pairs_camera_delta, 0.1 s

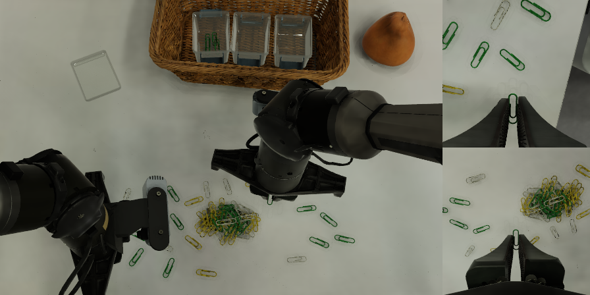R 69 59 709, -1 41 91, -97 -21 8, 6. L -148 138 685, 1 43 90, 9 90 -43, 6. Camera 724, -1 -43 -91

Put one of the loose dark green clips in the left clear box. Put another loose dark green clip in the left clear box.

R: position x=-9 y=-41 z=-4 rotation rx=+4.1 ry=-1.2 rz=-2.4 grip=-6 | L: position x=+0 y=+0 z=+0 grip=-6
